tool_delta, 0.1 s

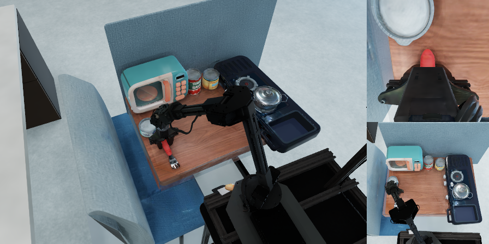R -66 736 489, -1 100 1, 91 0 42, 24. Camera 752, 0 78 62, 100 0 0

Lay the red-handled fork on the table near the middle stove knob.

R498502501500499501476
